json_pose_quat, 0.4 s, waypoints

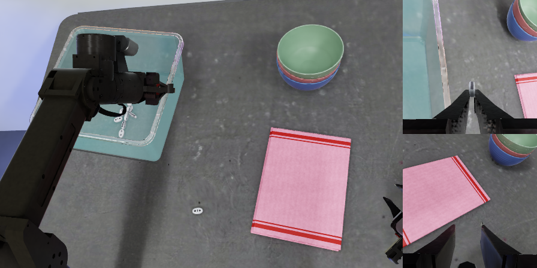R 240 -218 170, 69 40 -61, 66 -70 29, 25. L 452 203 200, 50 -43 -75, -31 -90 31, 5. Camera 2 -7 844, 47 17 -87, 7 -99 -15
{"right": {"position": [0.240, -0.218, 0.170], "rotation": [0.035, -0.808, -0.387, -0.443], "gripper": 0.025}, "left": {"position": [0.452, 0.203, 0.200], "rotation": [0.199, 0.930, -0.103, 0.291], "gripper": 0.005}}

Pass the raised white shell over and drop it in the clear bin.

{"right": {"position": [0.231, -0.239, 0.149], "rotation": [0.017, -0.840, -0.343, -0.420], "gripper": 0.026}, "left": {"position": [0.522, 0.299, 0.149], "rotation": [0.079, 0.958, -0.087, 0.260], "gripper": 0.000}}
